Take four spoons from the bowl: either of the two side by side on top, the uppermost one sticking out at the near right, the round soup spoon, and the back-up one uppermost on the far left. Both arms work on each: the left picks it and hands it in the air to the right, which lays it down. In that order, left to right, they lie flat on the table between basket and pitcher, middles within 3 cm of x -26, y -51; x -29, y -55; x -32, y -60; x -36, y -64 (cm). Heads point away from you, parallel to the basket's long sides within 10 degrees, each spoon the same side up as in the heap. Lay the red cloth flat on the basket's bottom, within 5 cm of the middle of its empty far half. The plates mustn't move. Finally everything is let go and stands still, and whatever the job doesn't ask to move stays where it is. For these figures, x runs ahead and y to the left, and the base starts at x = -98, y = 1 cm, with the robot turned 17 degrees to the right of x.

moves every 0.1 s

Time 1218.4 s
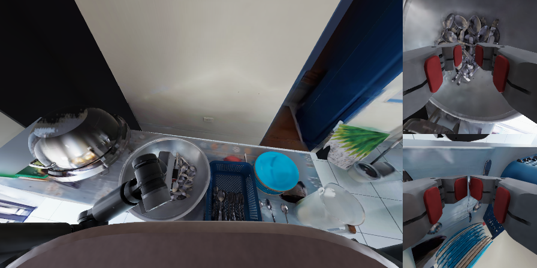C550 R601736265449573546419441503008e606625224 L463683321500596529490529405028e423618261 E500550

hold
hold
L500500500500500500508
hold
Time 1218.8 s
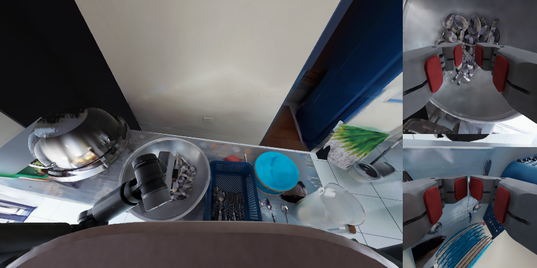C550 R601736265449573546419441503008e606625224 L463683321500596529490529405026e423618261 E500550

hold
L500500500500500500505
R501499500
R500498500
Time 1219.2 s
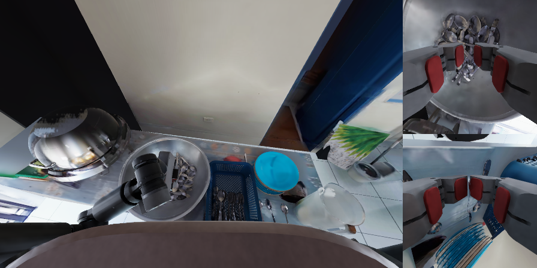C550 R601736265449573546419441503008e605625224 L463683321500596529490529405023e423618261 E500550

R500498500500500500509
R499497499500500500509 L500500500500500500507
R500497499500500492510
R500497499499500484508
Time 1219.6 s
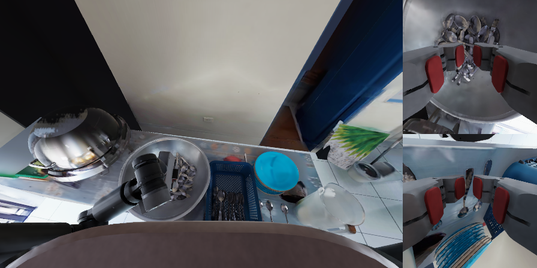C550 R601735265455577545414448503022e596624224 L463683321500596529490529405024e423618261 E500550

R496497499499501482511 L500499500500500500505
R495497500500500483508 L500499500500500500506
R496499500499500483505
R497501500499501482500
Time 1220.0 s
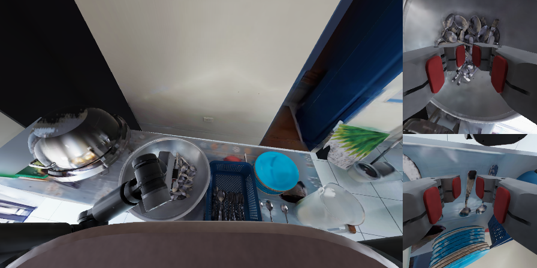C550 R602735264479587544403474504032e571620227 L463683321500596529490529405026e423618261 E500550

R495500501500500491500 L500500500500500500506
R495499500500500499506
R501495500
R501490499 L500500500500500500505
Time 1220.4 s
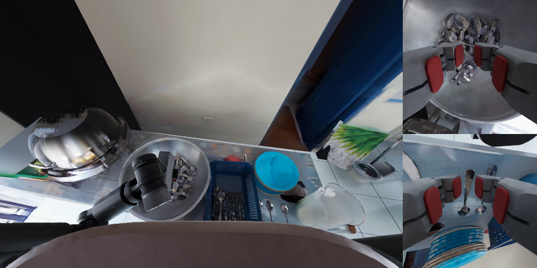C550 R600734264483588544402479504031e565617228 L463683321500596529490529405025e423618261 E500550

R501487499e498498511 L501500500500500500506
R501488499e499499514
R502488501
R501488500 L500500500500500500507
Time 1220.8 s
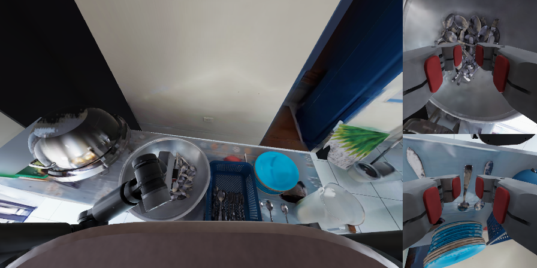C550 R601728264483588544402479504035e564616233 L463683321500596529490529405031e423618261 E500550

R503482507
R507476515e502498522
R508474519e504498527 L500499500500500500505
R511474521501500499506
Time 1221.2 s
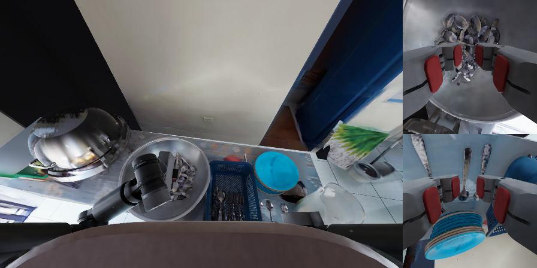C550 R602720269482588544402479504037e564615239 L463683321500596529490529405031e423618261 E500550

R506485512
R502496504e502499507
L500500500500500500507
hold
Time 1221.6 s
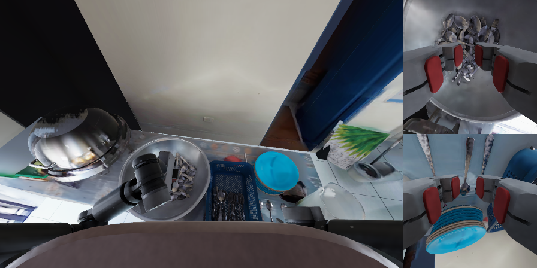C550 R604716272483588544402479504035e564615242 L463683321500596529490529405025e423618261 E500550

hold
L500500500500500500506
R500500500500500500505
hold
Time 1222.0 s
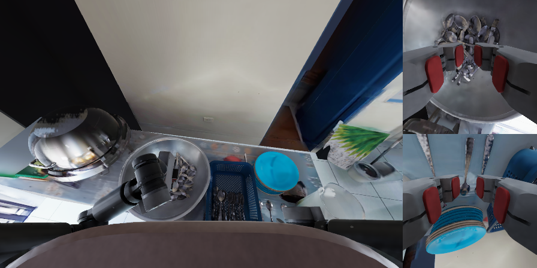C550 R604716272483588544402479504033e564615242 L463683321500596529490529405024e423618261 E500550

hold
L500500500500500500508
hold
hold
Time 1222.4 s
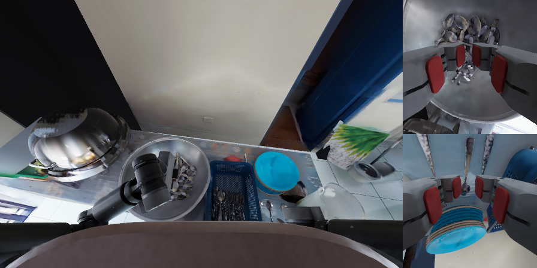C550 R604716272483588544402479504032e564615242 L463683321500596529490529405026e423618261 E500550

L500500500500500500506
L500500500500500500505
hold
hold
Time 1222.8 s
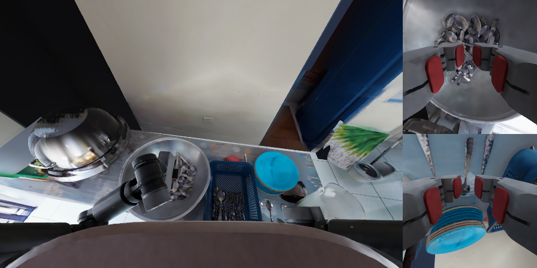C550 R604716272483588544402479504033e564615242 L463683321500596529490529405027e423618261 E500550

R500500500500500500505 L500500500500500500507
hold
hold
R500499500500500500505 L499500500500500500507
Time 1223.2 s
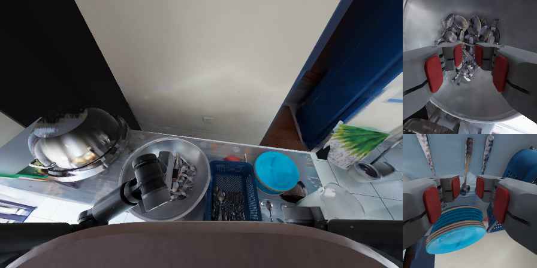C550 R604716272483588544402479504036e564615242 L463683321500596529490529405031e423618261 E500550

hold
hold
hold
R500500500500500500505 L500499500500500500507
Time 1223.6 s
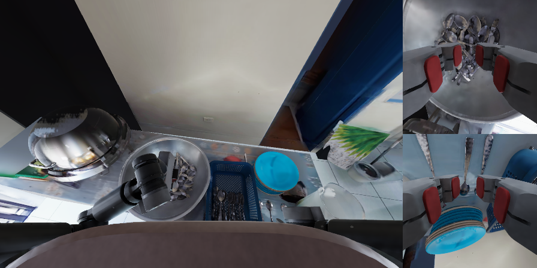C550 R604716272483588544402479504036e564615242 L463683321500596529490529405031e423618261 E500550

hold
hold
R500500500500500500507 L500500500500500500506
hold
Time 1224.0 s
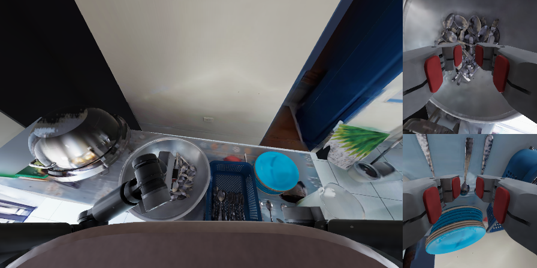C550 R604716272483588544402479504035e564615242 L463683321500596529490529405031e423618261 E500550

hold
R500500500500500500505
L500500500500500500508
hold
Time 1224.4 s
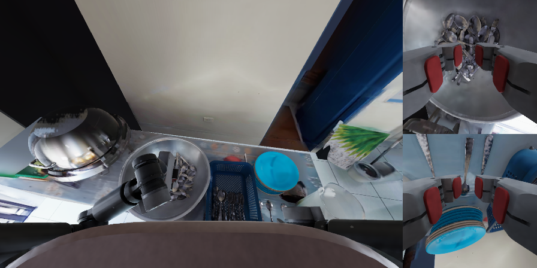C550 R604716272483588544402479504031e564615242 L463683321500596529490529405030e423618261 E500550

hold
L500500500500500500505
L500500500500500500505
hold
